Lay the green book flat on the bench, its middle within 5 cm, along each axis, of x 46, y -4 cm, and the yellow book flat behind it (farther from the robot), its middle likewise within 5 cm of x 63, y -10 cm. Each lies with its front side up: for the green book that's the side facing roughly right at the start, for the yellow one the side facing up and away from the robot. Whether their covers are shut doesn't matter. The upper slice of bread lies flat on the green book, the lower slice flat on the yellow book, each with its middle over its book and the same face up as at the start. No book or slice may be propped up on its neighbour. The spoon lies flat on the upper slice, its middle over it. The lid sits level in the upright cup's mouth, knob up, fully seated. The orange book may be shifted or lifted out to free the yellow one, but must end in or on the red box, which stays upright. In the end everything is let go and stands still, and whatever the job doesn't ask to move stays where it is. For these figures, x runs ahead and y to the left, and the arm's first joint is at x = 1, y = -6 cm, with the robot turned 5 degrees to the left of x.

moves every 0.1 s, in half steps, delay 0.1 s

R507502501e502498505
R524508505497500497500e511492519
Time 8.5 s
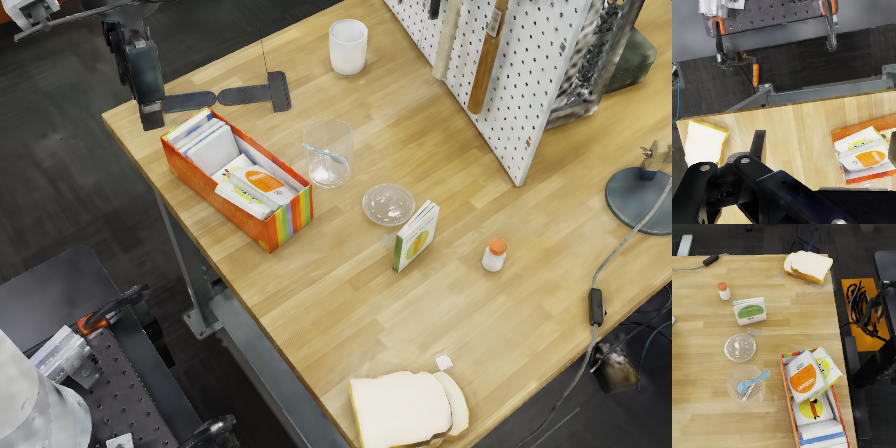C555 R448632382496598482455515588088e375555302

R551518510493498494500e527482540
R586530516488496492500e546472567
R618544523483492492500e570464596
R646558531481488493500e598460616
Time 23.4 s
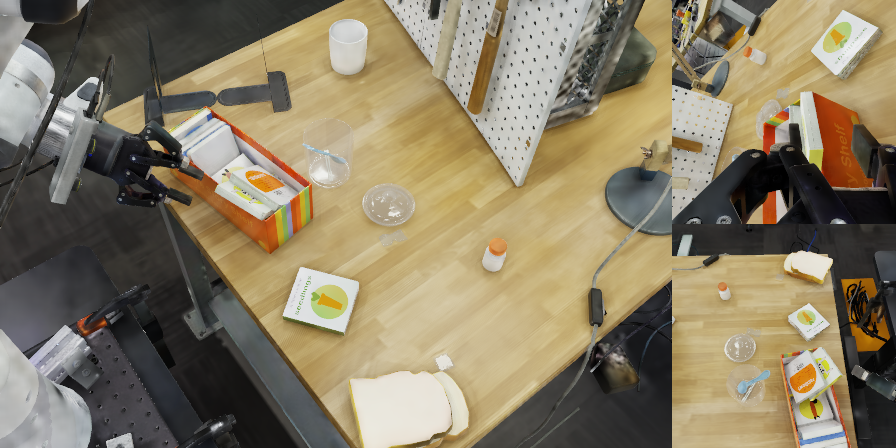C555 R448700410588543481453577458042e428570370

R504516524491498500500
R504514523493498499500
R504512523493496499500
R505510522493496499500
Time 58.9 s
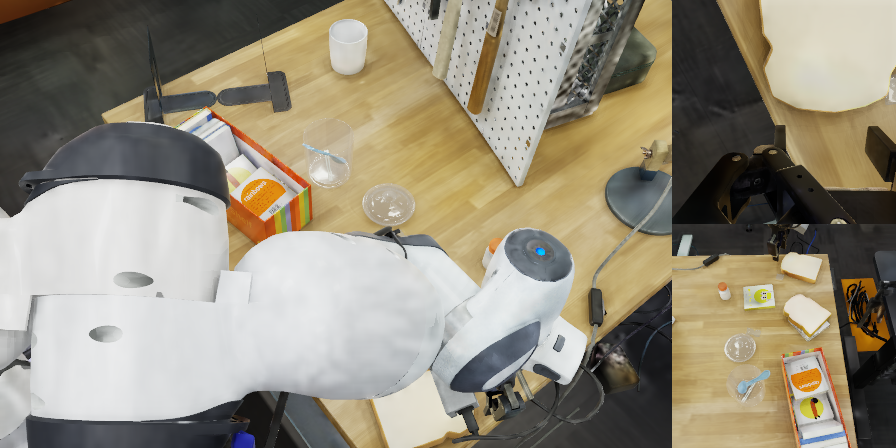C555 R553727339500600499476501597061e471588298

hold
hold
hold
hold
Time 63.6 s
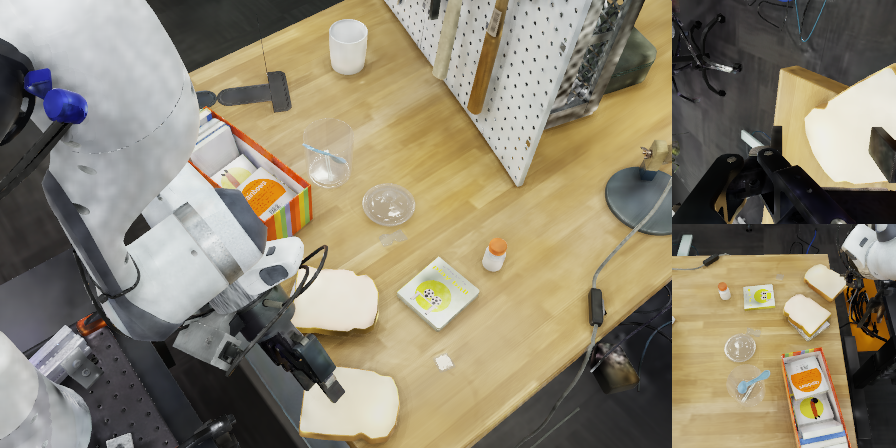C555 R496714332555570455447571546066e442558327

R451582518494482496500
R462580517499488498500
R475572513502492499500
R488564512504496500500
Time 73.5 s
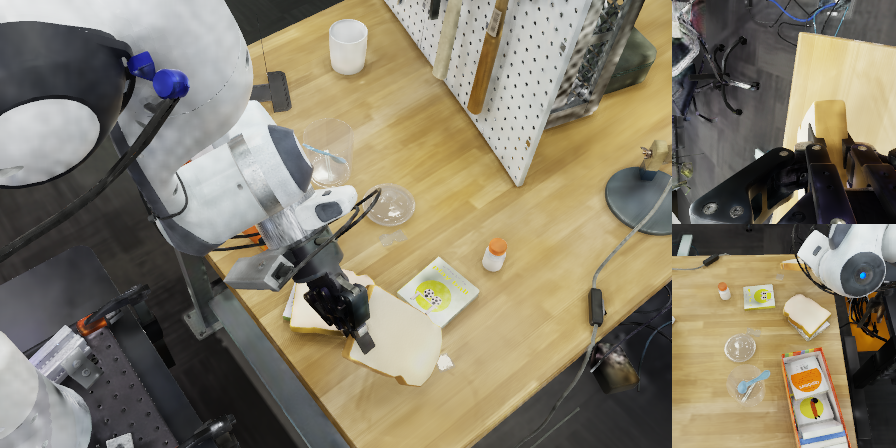C555 R512706348545566439451575545013e449563332

R546524567493516510490
R547530571493516510490
R548534573492518510490
R554532581490522511490
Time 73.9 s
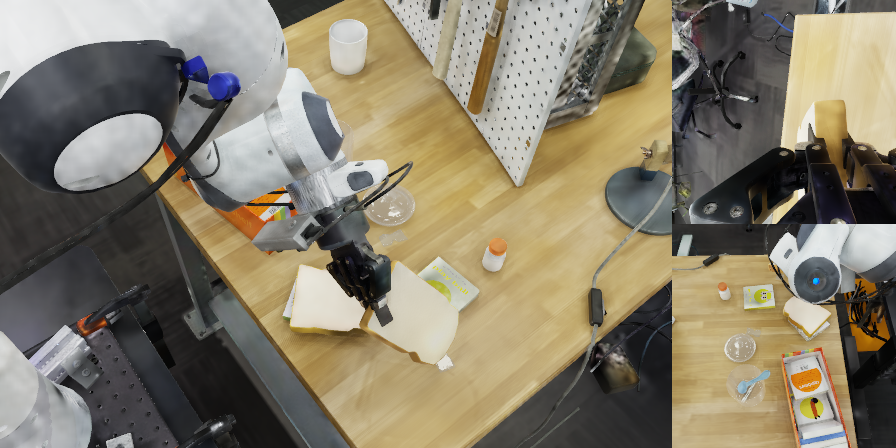C555 R519705358538566435453574547013e456568336

R545532565493518510490
R546536567492518510490
R548538568492520510490
R556538576490522511490
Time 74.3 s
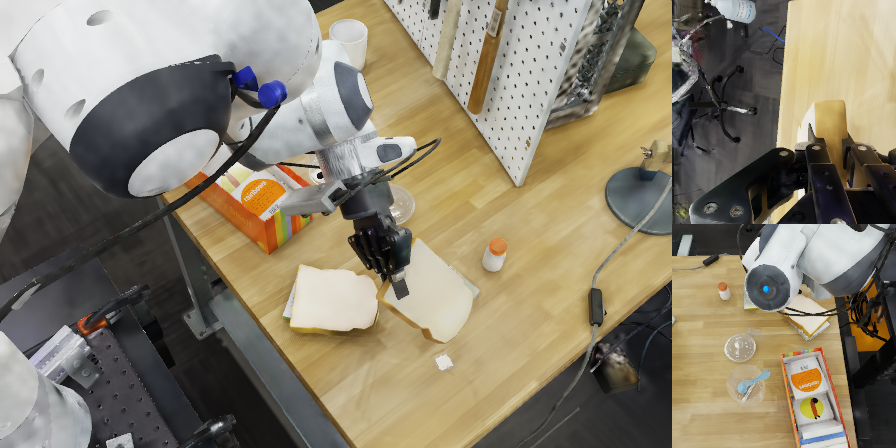C555 R525705368530565430454574549013e462576341

R545538561491518509490
R547550560489518509490
R549558559487520510490
R544556548488518508490
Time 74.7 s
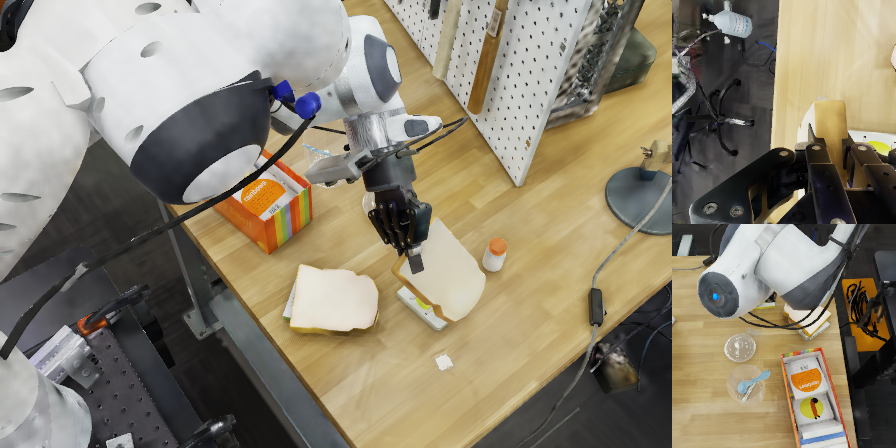C555 R530705378523564427455573551013e467585347

R533566534490514507490
R520574515491510504490
R512570501493508503514
R508560494492506501514
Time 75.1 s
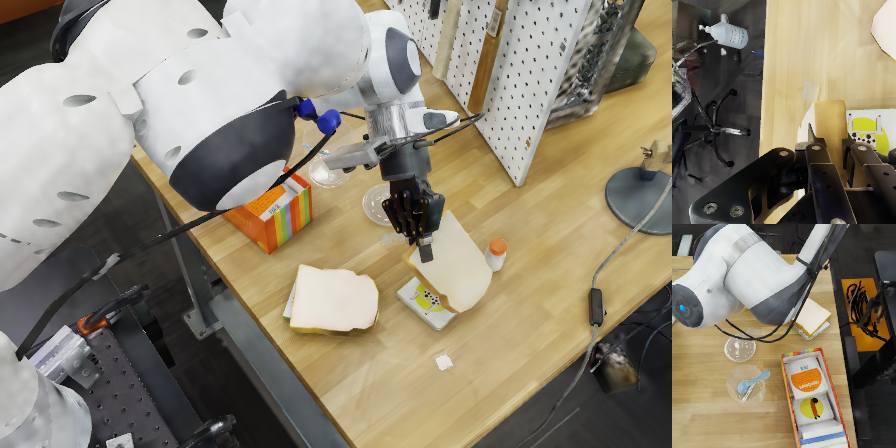C555 R534710383518564425455573552013e470594352

R507548492491504500528
R506538495493504499527
R502542499493502499526
R497546503492502497517
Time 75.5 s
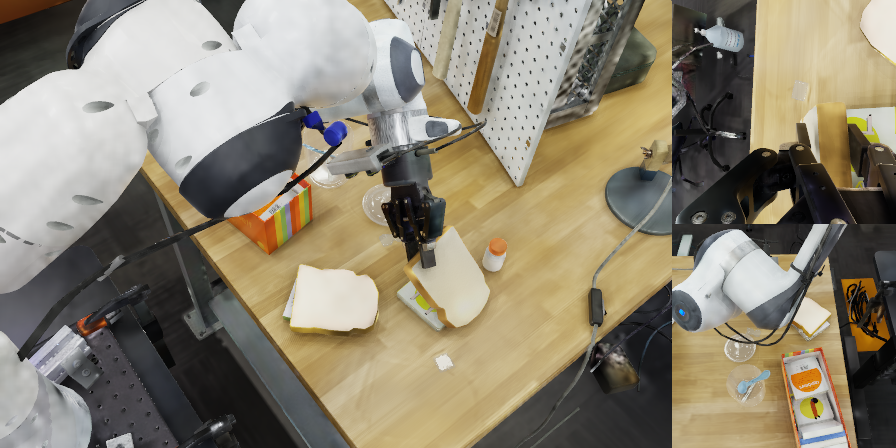C555 R534713383516565425455572553040e471597353

R494558507492502497509
R492568510492502497500
R493572510492504497500
R497572508492504497500
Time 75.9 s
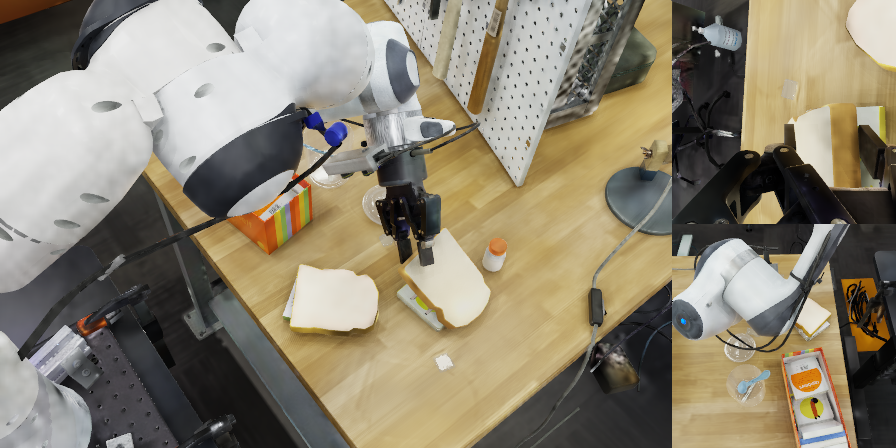C555 R532717386516565425453572552049e471600354

R500566504491504495500
R504554498493504494500
R505550496493504494500
R506546493492504493500
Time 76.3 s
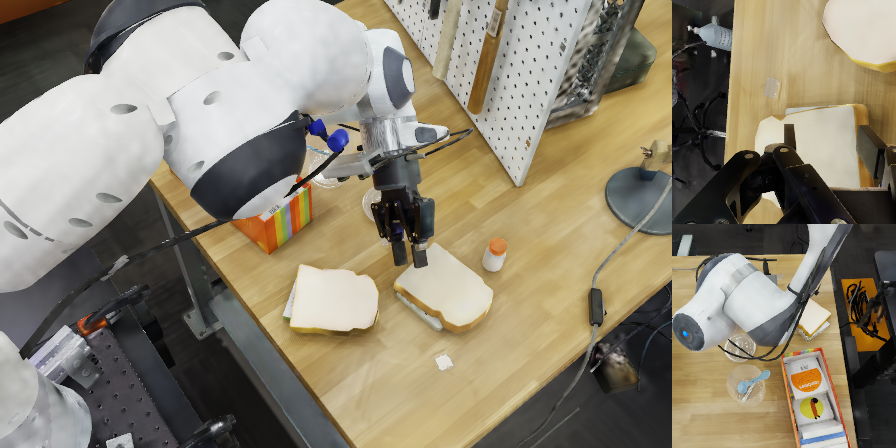C555 R530721388516565425453571552049e472603357

R506548493492504493500
R504550494492504493500
R505552496492504493500
R506548493492504493500
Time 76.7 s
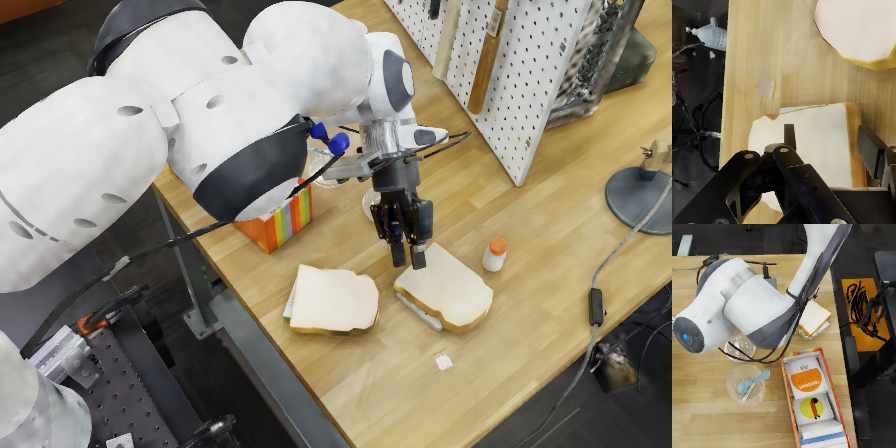C555 R530723388515565425453571552049e472605357

R507542492492502493500
R508538490493502494500
R508534488493502494500
R508534488492502493500
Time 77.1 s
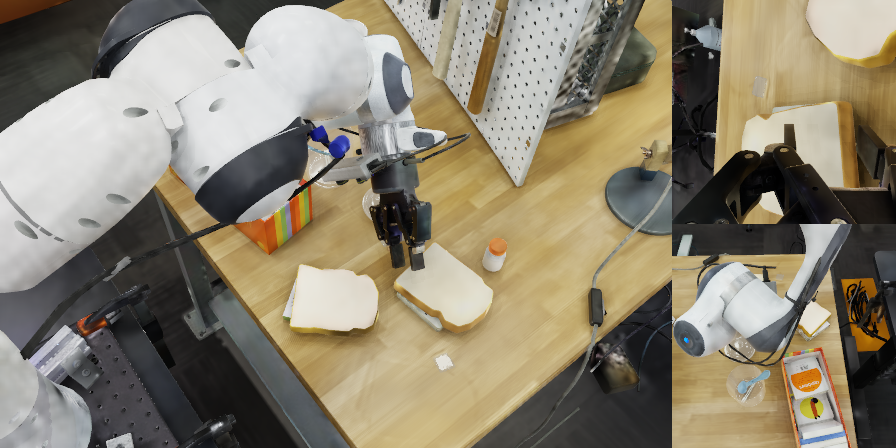C555 R530725389515565425454571553049e472607358

R508534488491502495500
R507530490493502494500
R505522496494500496500
R504510498
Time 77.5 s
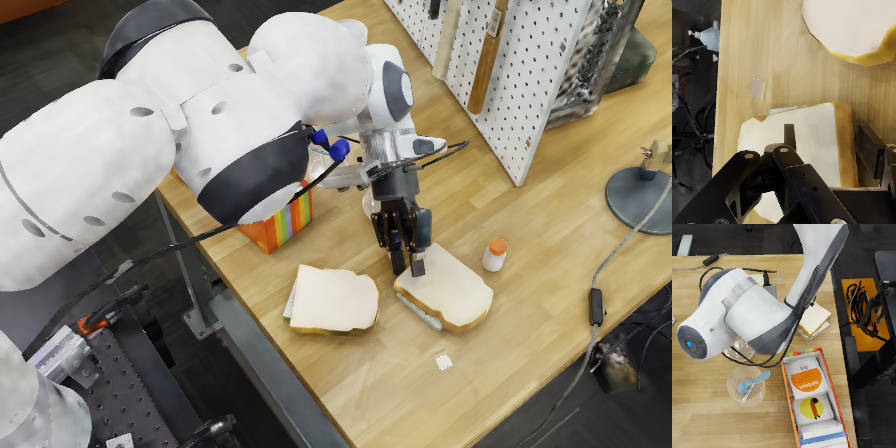C555 R531729387516562423455574551049e472609360

hold
R503492501
R502490499
R499494498
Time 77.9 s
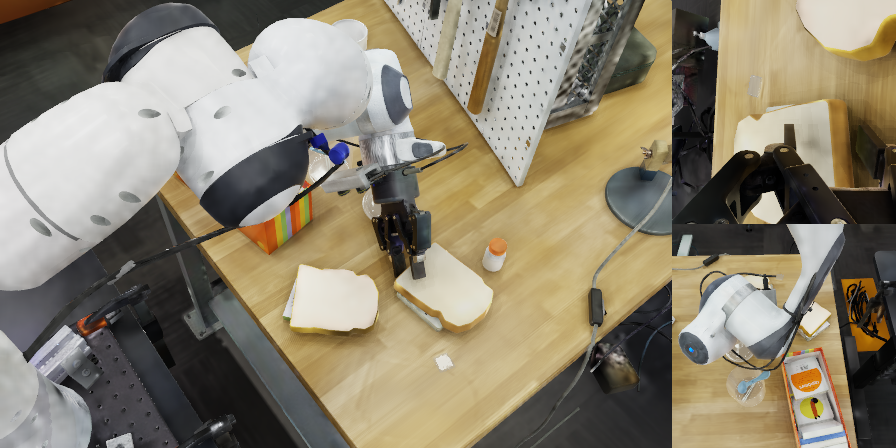C555 R531729388516561423456575550049e472611361

R497496497
R497496497
R497496497
R497496497
R497496497
R497496497
R497496497
R497496497
R497496497
R497498499
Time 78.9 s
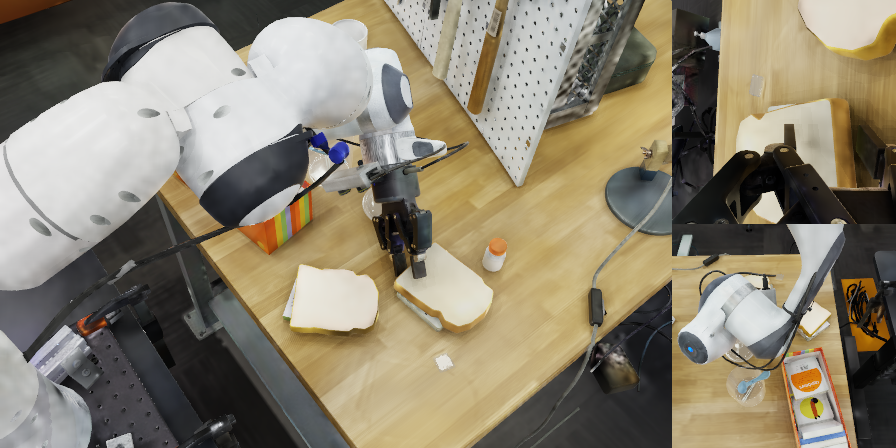C555 R531729388516561423456575550049e472611361

R499498498
hold
hold
hold
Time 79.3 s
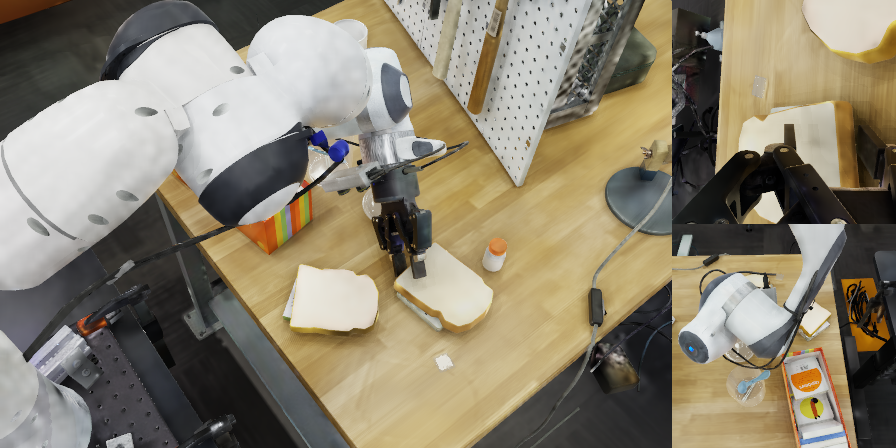C555 R531728387516561422456575549049e472610360

R499504503
R499504503
R499504503
R499504503
R499504503
hold
R497498519
R494494536
R487460550503502501500
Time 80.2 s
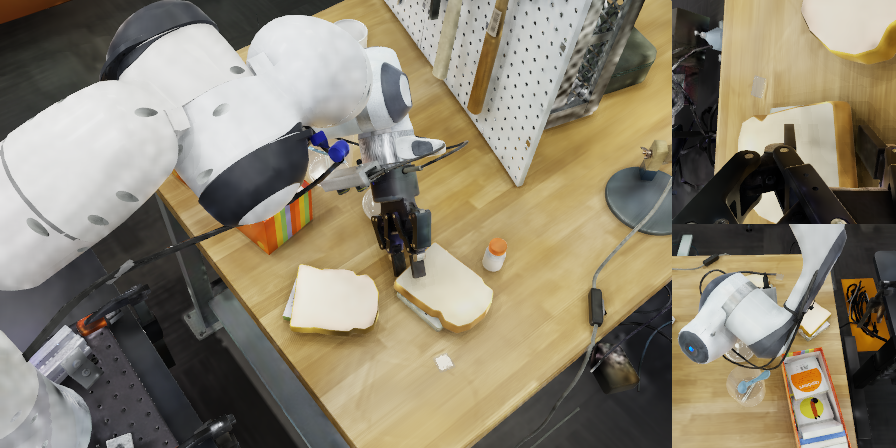C555 R530728388517562423455574550049e472610360

R484428558503502503500
R467396568509502511500
R450374573517500519500
R435364575525500526500
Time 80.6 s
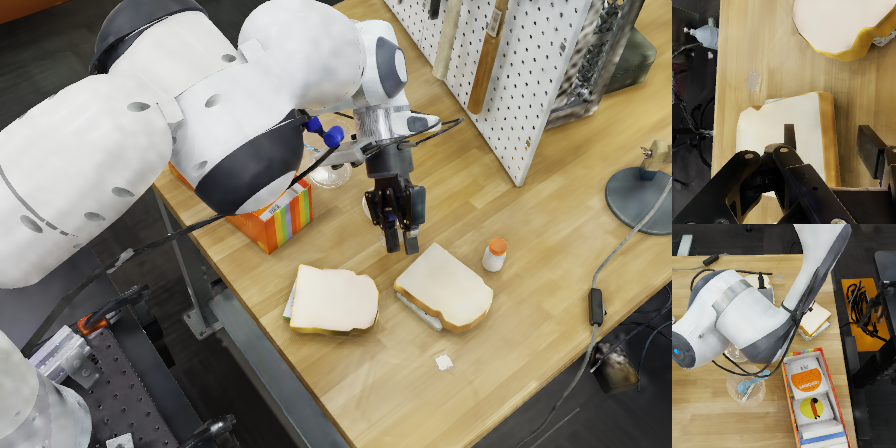C555 R526719399514567427452569555049e470604360

R426364569527500530500
R418378566530498533500
R411392566532498536500
R414428563531498534500
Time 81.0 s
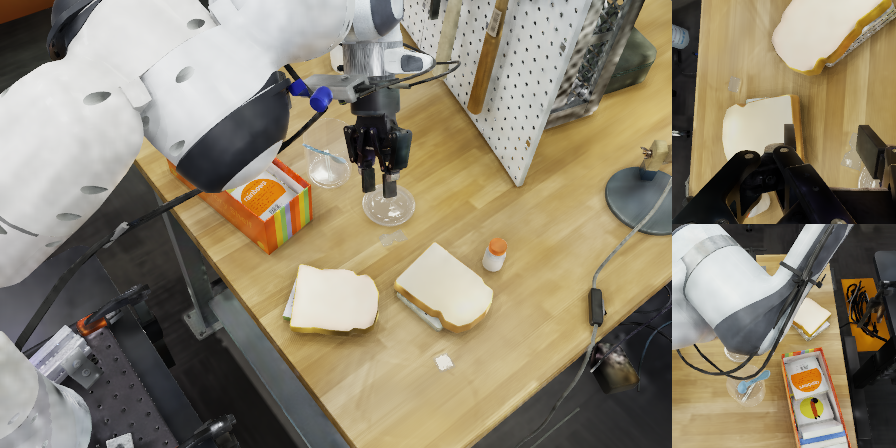C555 R515699412502580440442549565049e467593356

R422456561530498533500
R437482555526498528500
R440508558528498527500
R443522559527498525500
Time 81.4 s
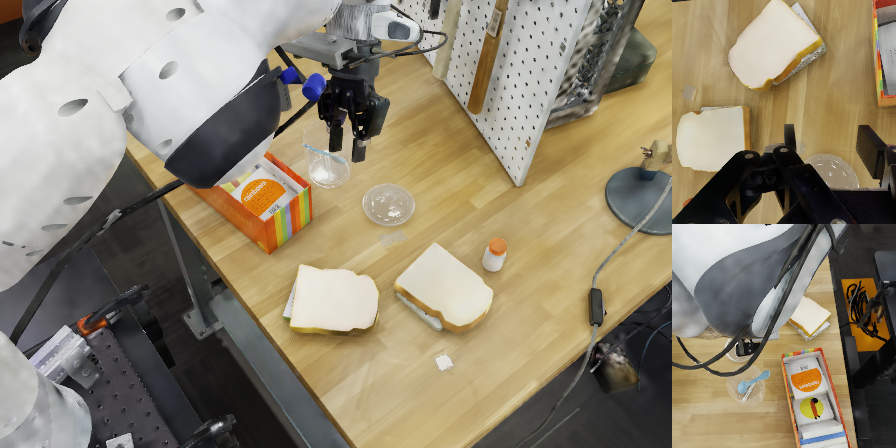C555 R503693422489587452435531569049e466588352

R446530560527500525500
R461528546520500520500
R469528543519502518500
R472528539516502517500
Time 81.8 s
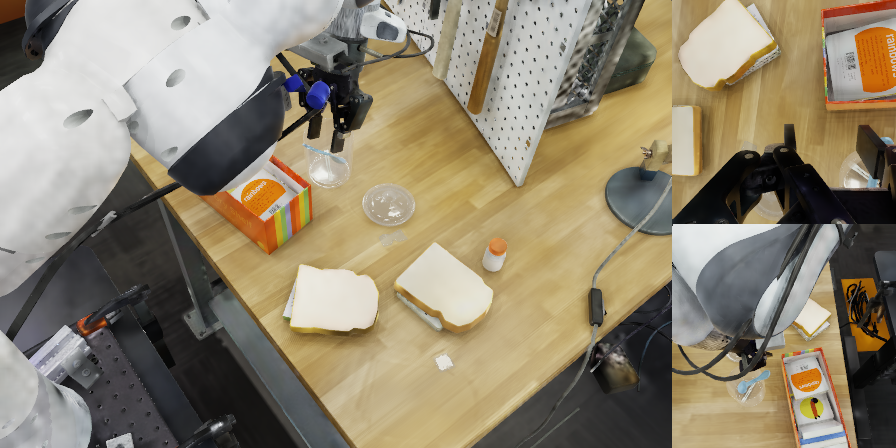C555 R496695428482590460432517571049e468589351

R473528538516502517500
R477526537515502513500
R482522532514502511500
R486520528511502510500
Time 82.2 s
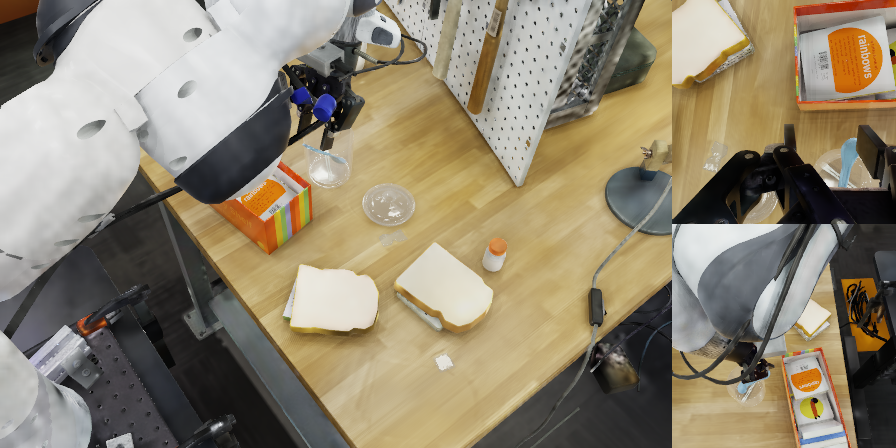C555 R492698432477591466430509571049e469591351

R487518525511504510500
R489518525509504511500
R489518525509504511500
R490516522509502509500
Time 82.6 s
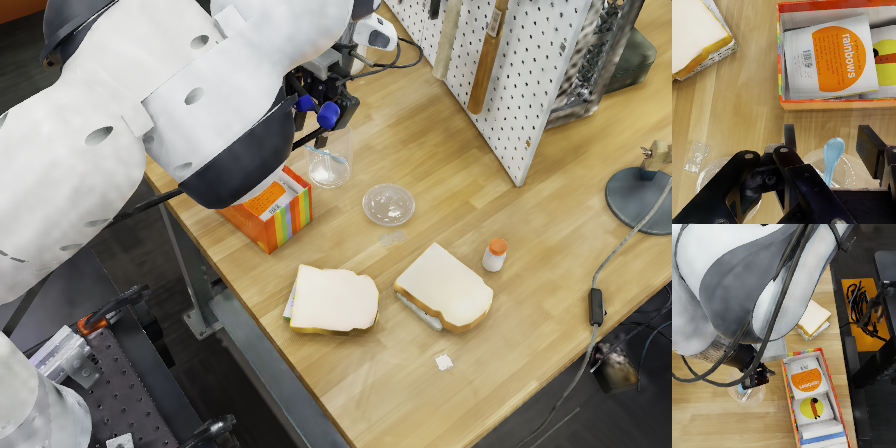C555 R489699434473591468430504572049e470592350

R496514520508502507500
R498512516506504504500
R501510513506504504500
R503510512504504505500
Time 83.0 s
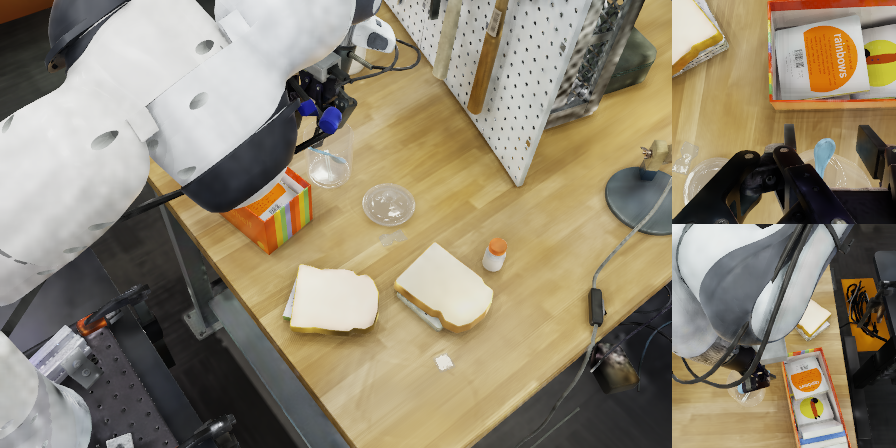C555 R489699435472591470430502571049e470592350

R502508510503504503500
R502508510
R502508510
R503506507
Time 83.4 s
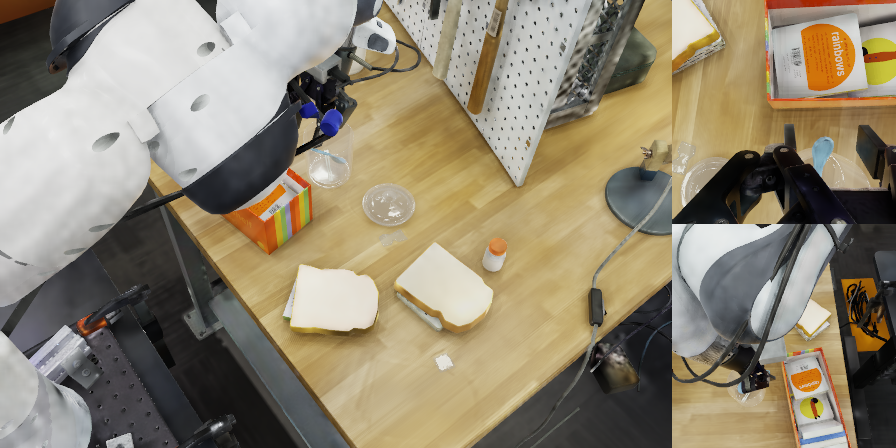C555 R488700436471591471431501572049e470593350

R502504505
R504502505
R504498505
R503498503
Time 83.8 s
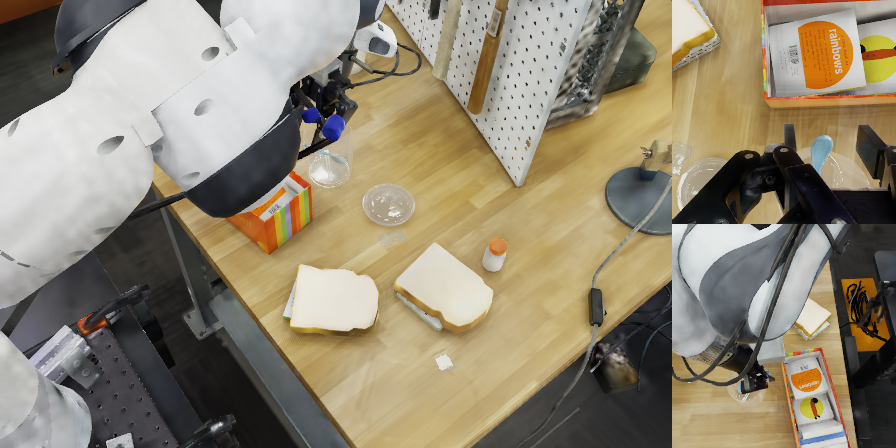C555 R489701436471591472431500573049e471593350

hold
hold
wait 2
R498520501
R499542503
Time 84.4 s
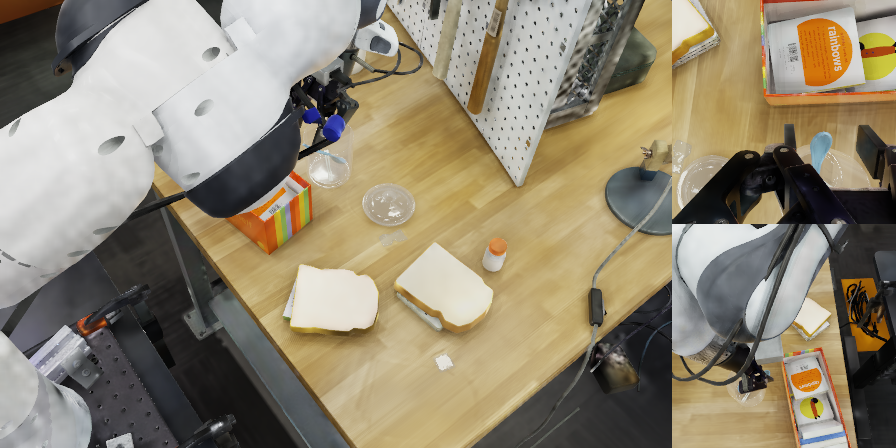C555 R489701437471591472431500573049e471594350

R501554502
R505560502
R509550500
R513538501
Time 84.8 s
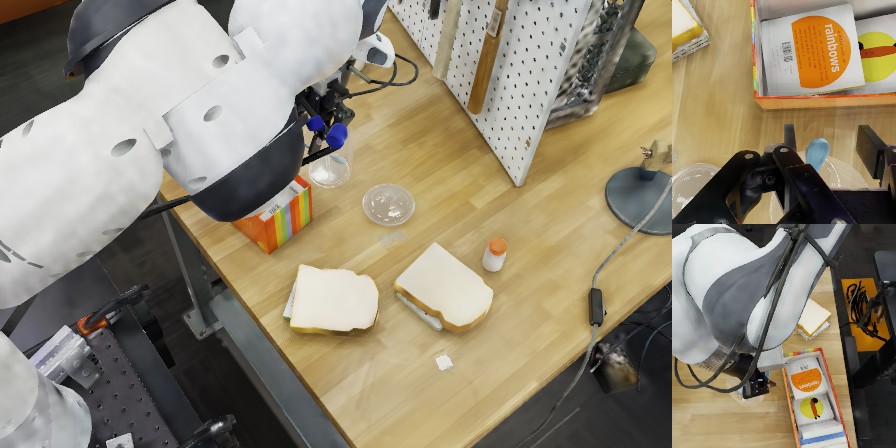C555 R487707437468591472432498573049e472597351

R515524500
R517514499499500494500
R517508499499500494500
R514508498499500494500
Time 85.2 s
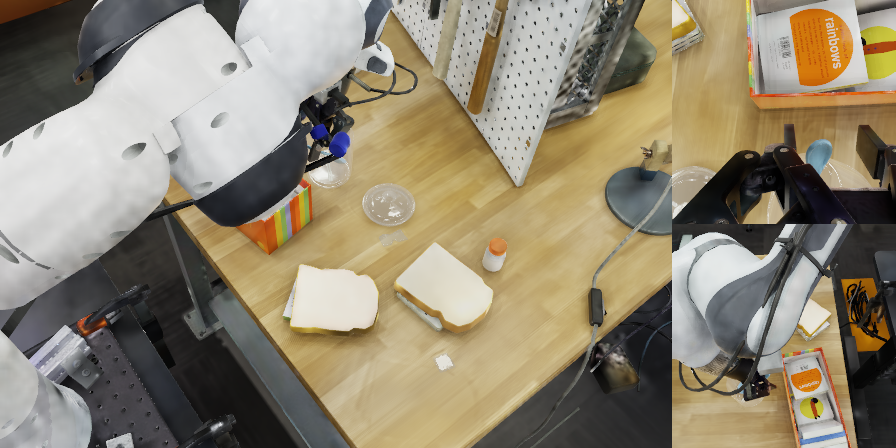C555 R487709437468591473432498573049e473599352

R514508498499500494500
R512508497499500494500
R512508497499500494460
R507504497498500495460
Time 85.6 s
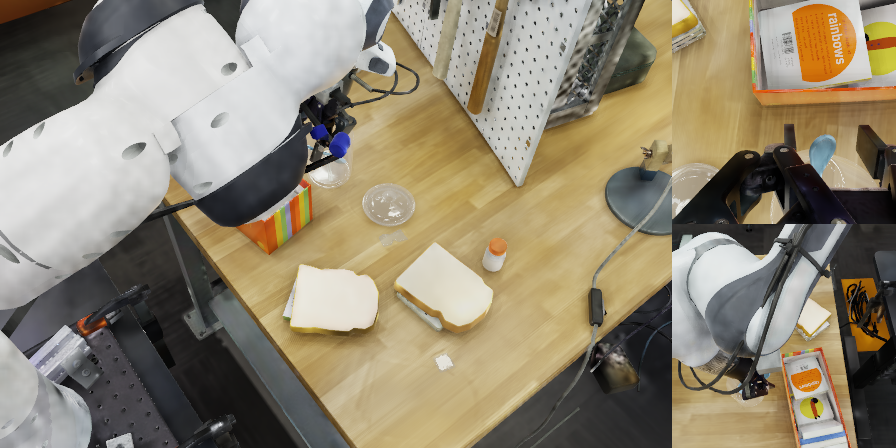C555 R488710437469591473432499573047e473599352

R504502498498500496460
R502498499499500498464
R500498500499500498473
R501496497500500500481
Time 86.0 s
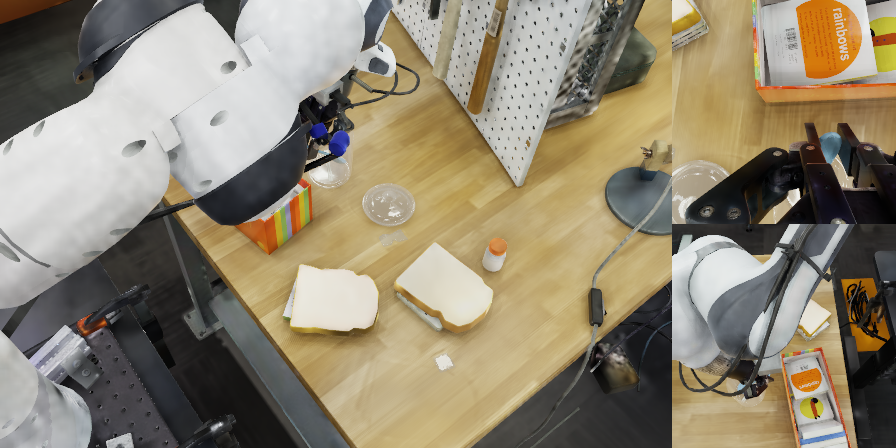C555 R489711437470591472432500573019e472599352

R501496497500500500482
R501496497500500500482
R501496497
R501496497
R501496497
R501498497
R491484489
R483470481
R472444473504500494490
R462422464510500489490
R452416456520500480490
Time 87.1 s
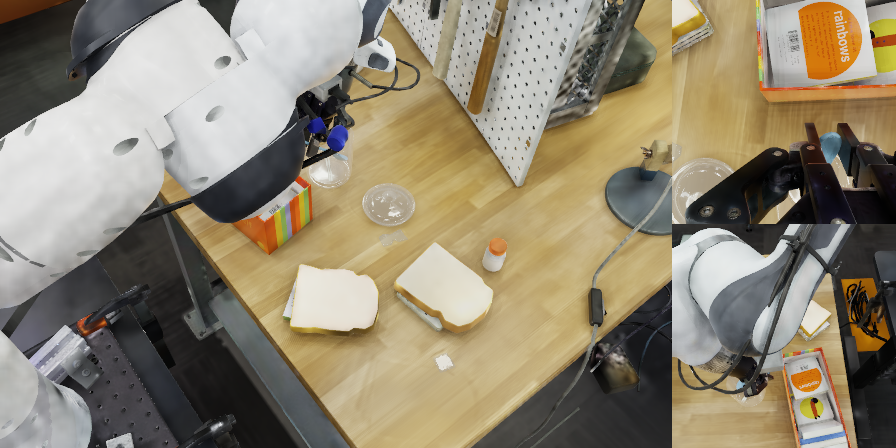C555 R488706437473593474432500573019e471593348

R445420446527500472490
R443432436530500464490
R443442427532498459490
R455462435521498469490
